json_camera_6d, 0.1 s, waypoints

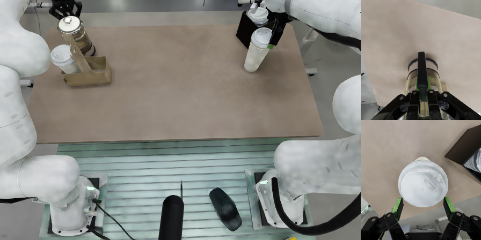R 350 -308 917, -1 42 91, 35 -85 39, 78. L -453 -401 1020, 7 63 78, 95 -28 14, 11. Camera 886, 1 -41 -91
{"right": {"position": [0.350, -0.308, 0.917], "rotation": [-0.936, -0.322, 0.141, 0.351, -0.851, 0.391], "gripper": 0.078}, "left": {"position": [-0.453, -0.401, 1.020], "rotation": [-0.306, -0.727, 0.615, 0.950, -0.279, 0.143], "gripper": 0.011}}

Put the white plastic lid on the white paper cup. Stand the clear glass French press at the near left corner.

{"right": {"position": [0.350, -0.305, 0.924], "rotation": [-0.936, -0.322, 0.145, 0.353, -0.851, 0.390], "gripper": 0.077}, "left": {"position": [-0.528, -0.378, 1.011], "rotation": [-0.332, -0.718, 0.612, 0.940, -0.308, 0.148], "gripper": 0.000}}
